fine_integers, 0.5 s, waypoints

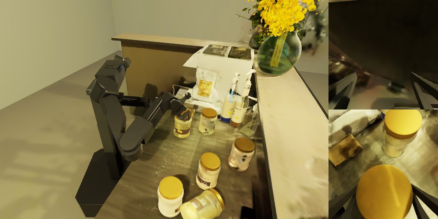R 553 -202 163, 51 32 -80, 51 -86 -2, 90. L 416 257 -119, 85 8 -52, 1 -99 -14, 99. Base. Camera 440 -1050 779, 0 83 -56, 100 0 0
55336,-20203,16271,-27180,-7370,-9081,8967,41602,25728,-11862,-26357,946,-14679,9918,0,0,0

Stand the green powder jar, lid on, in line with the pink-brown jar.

56137,-20802,18871,-27159,-7229,-9627,6962,41605,25682,-11898,-26351,970,-14681,9918,-32,-18,-5
